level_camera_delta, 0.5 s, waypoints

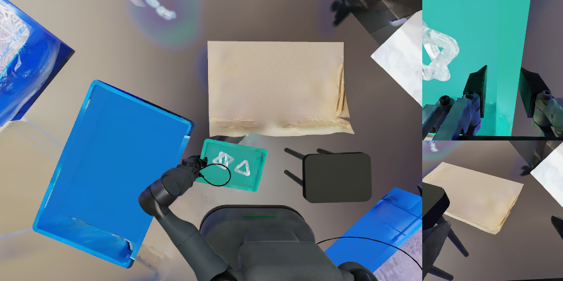R 858 1073 -255, -38 57 73, 89 0 45, 101. L 4 1576 -244, 26 96 9, -94 24 23, 30. Camera 1615, 3 99 -10, 100 -3 0

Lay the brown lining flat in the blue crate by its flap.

L495479498500499500501
